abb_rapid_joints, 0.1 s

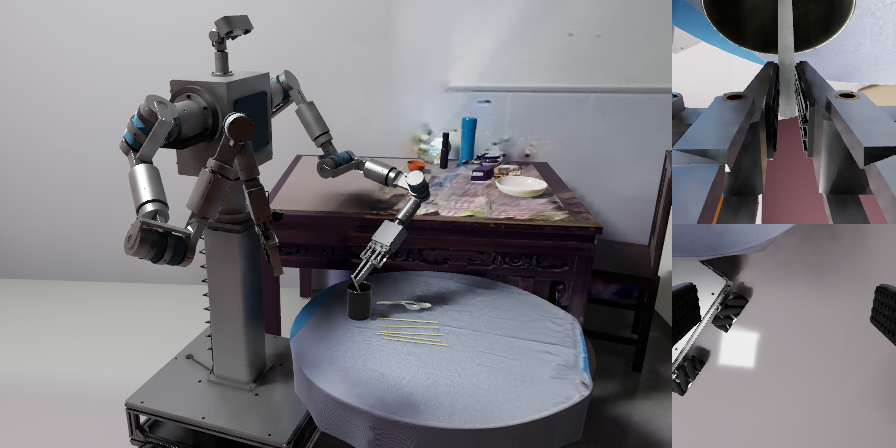R joints 142 -50 -95 -116 66 141 0, 348 -398 351, 22 4 -97, 58 -81 10, 93. L joints -126 -99 110 -45 -56 92 -78, 409 55 139, -39 -67 -63, 86 -50 0, 9. Camera 949 -1612 960, -32 88 -34, 94 34 0
T_ROB_R: MoveAbsJ [141.8,-50.4,-94.6,-116.2,65.8,141.1,-0.1], vmax, fine, tool0;
T_ROB_R: g_MoveTo 92.6;
T_ROB_L: MoveAbsJ [-126.4,-98.7,110.5,-44.7,-55.6,92.2,-77.6], vmax, fine, tool0;
T_ROB_L: g_MoveTo 9.3;

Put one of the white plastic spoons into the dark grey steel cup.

T_ROB_L: MoveAbsJ [-125.5,-98.1,111.3,-47.1,-56.0,92.3,-79.3], vmax, fine, tool0;
T_ROB_L: g_MoveTo 49.8;
